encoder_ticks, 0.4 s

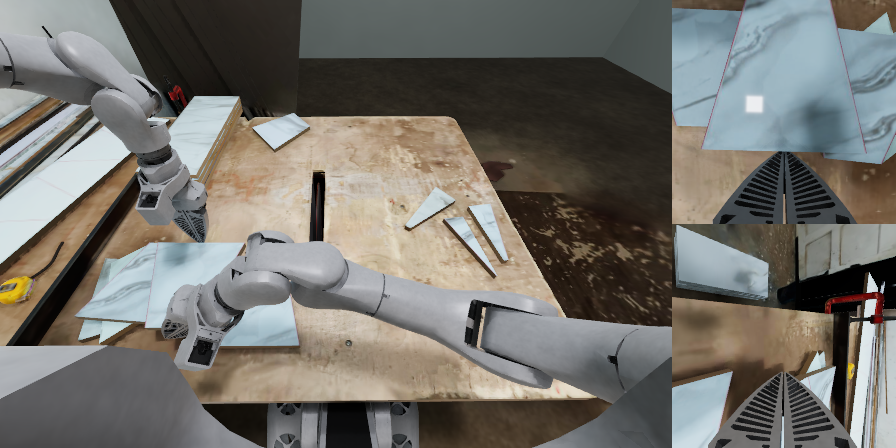R joints -46 -7 -73 -106 -61 11 60, 85 353 88, 0 71 -70, -1 70 71, 0. L joints -40 61 134 -88 34 -58 -40, 314 364 97, -2 1 -100, -2 100 1, 0. Base. Head 0 48. Camera -107 24 635, 66 0 -75, 0 -100 0
1529,1964,1214,838,1353,2172,2732,0,1593,2738,3574,1049,2437,1390,1598,0,0,0,2048,2048,2600

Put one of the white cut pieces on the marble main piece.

1567,2081,1177,975,1348,2145,2701,0,1605,2778,3548,1121,2575,1309,1715,0,0,0,2048,2048,2599
